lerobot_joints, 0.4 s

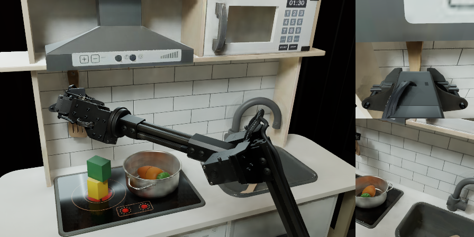R joints 38 30 -31 -64 46 70, 480 236 164, 95 -9 -30, -10 -100 -1, 36. Camera -184 328 418, 83 -40 -39, -42 -90 4
{"j1.pos": 37.7, "j2.pos": 29.6, "j3.pos": -31.4, "j4.pos": -63.9, "j5.pos": 46.5, "j6.pos": 70.0, "grip.pos": 72}

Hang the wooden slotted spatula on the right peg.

{"j1.pos": 36.7, "j2.pos": 31.3, "j3.pos": -33.8, "j4.pos": -61.9, "j5.pos": 45.7, "j6.pos": 67.8, "grip.pos": 0}
